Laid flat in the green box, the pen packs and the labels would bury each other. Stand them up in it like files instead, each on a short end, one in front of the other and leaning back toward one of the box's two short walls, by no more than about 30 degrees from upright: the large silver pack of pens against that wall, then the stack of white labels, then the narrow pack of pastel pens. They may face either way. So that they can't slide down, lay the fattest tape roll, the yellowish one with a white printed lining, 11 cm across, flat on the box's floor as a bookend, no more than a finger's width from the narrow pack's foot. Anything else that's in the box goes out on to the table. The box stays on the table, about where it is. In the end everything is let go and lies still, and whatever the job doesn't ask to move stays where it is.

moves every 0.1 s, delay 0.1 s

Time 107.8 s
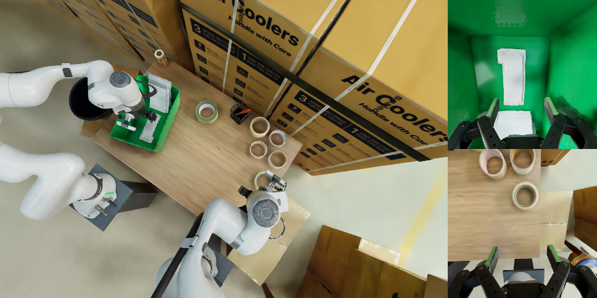C580 R535741242506599509583500444085e462638146 L404782336492599490405496532080e300680307

L515507499500501495500
L514504500500500495500
L514504500500500495500
L514504500500500495500
L512504499500500496500
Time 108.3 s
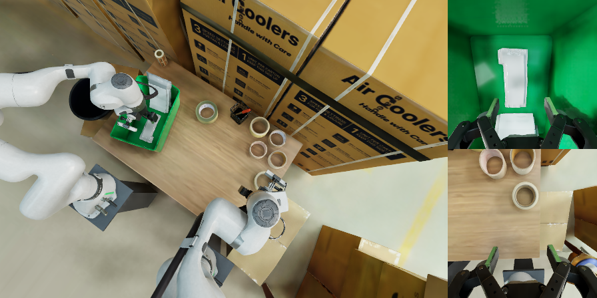C580 R535741242506599509583500444085e462638146 L405784336494599490406497533080e301681308

L508503499
L505502499
L502500500
hold
hold
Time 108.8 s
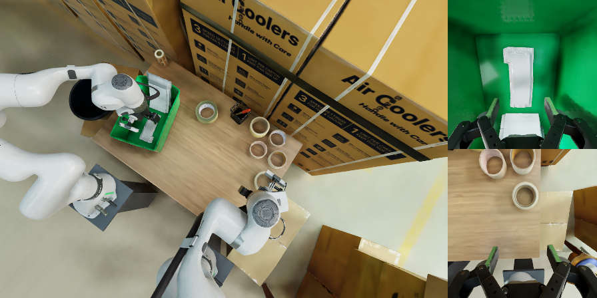C580 R535741242506599509583500444085e462638146 L408785335497599490406500534080e301683309

L499499502
L499499502
L499499502
L499499502
hold
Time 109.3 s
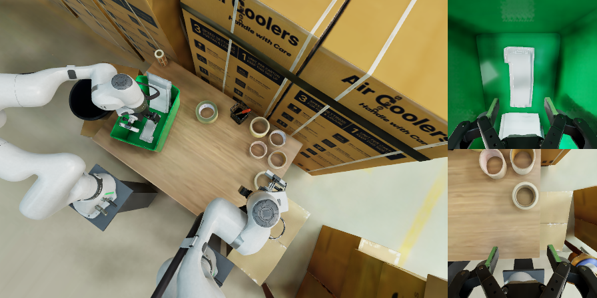C580 R535741242506599509583500444085e462638146 L408785336497599490406500533080e301684309

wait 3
L499506500
L500512500
L501522500
L502530500
L503533500
L504533500
L504528500
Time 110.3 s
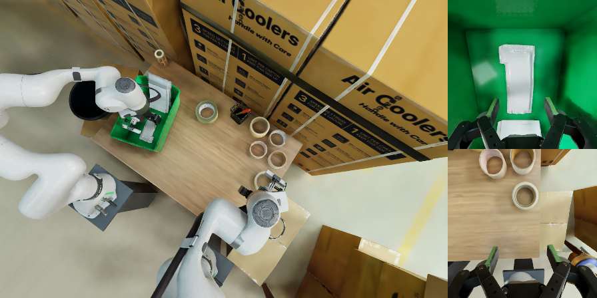C580 R535741242506599509583500444085e462638146 L407793336496599491406499533080e302685311

L505523500
L505516500
L504511500
L504507500
L504505499
